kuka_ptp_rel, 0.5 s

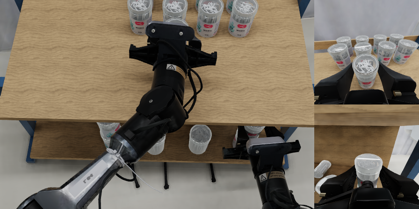R joints 27 91 -19 30 -59 -11, 359 -213 185, 98 5 -17, 5 -100 0, 50. L joints -46 119 -116 57 43 -64, 488 -40 350, 93 -14 -33, -15 -99 0, 50. Camera 5 20 989, 45 -2 -89, -5 -100 0

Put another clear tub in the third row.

R: PTP_REL {A1 2.70, A2 -5.72, A3 2.17, A4 4.15, A5 2.38, A6 -3.26}
R: GRIP(8.2)
L: PTP_REL {A1 -1.53, A2 -3.98, A3 5.29, A4 2.73, A5 0.58, A6 -3.04}
L: GRIP(65.4)
